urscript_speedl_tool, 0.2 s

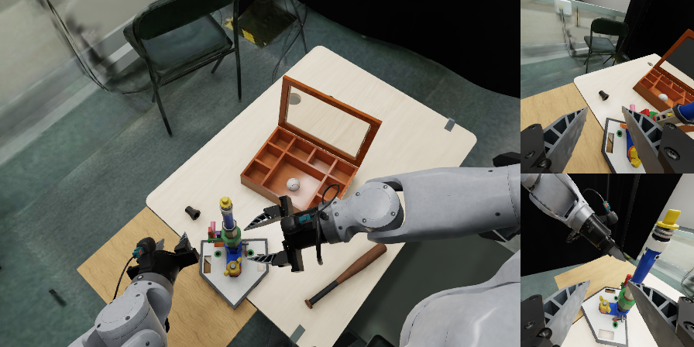R -18 681 212, -89 45 -8, -13 -9 99, 55. L -184 752 239, 1 63 78, 95 -26 20, 50. Camera 902, 0 88 47, 100 0 0

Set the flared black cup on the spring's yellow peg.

speedl(in_tool([-0.088, -0.041, 0.053, -0.07, 0.06, 0.21]), a=5) # right
rq_move(74) # right
speedl(in_tool([-0.001, -0.024, 0.012, 0.18, -0.15, -0.15]), a=5) # left
rq_move(86) # left
